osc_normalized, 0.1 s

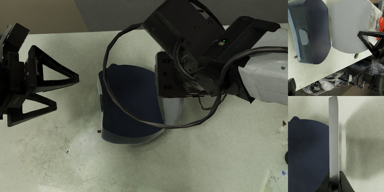R 309 88 123, 38 38 -84, 20 -92 -33, 8. L 255 266 180, 24 -72 -65, 9 -65 75, 95. Camera -31 2 710, 45 20 -87, 9 -98 -18

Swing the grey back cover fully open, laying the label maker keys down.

[-0.007, 0.031, 0.012, -0.051, -0.015, 0.006, 1.00, 0.002, -0.001, 0.002, 0.001, 0.001, -0.006, -0.93]
